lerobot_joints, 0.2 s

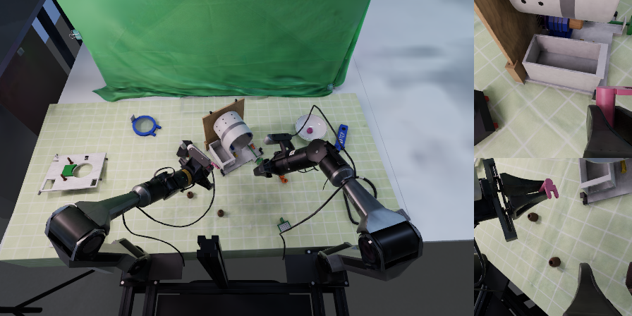R joints 17 78 -54 37 49 -22, 246 -87 178, 15 62 -77, 42 -74 -52, 34. L joints -37 80 -33 26 -2 -15, 292 91 98, 58 -44 -68, -67 -73 -11, 13. Camera -136 -10 934, 49 0 -87, 1 -100 0
{"right_j1.pos": 16.5, "right_j2.pos": 78.2, "right_j3.pos": -54.1, "right_j4.pos": 36.9, "right_j5.pos": 49.2, "right_j6.pos": -21.9, "right_grip.pos": 34, "left_j1.pos": -36.9, "left_j2.pos": 80.0, "left_j3.pos": -32.9, "left_j4.pos": 26.3, "left_j5.pos": -1.6, "left_j6.pos": -15.2, "left_grip.pos": 13}

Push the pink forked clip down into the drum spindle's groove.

{"right_j1.pos": 18.5, "right_j2.pos": 86.0, "right_j3.pos": -57.0, "right_j4.pos": 44.9, "right_j5.pos": 55.2, "right_j6.pos": -26.4, "right_grip.pos": 35, "left_j1.pos": -39.2, "left_j2.pos": 78.3, "left_j3.pos": -28.9, "left_j4.pos": 38.5, "left_j5.pos": -12.8, "left_j6.pos": -21.4, "left_grip.pos": 1}
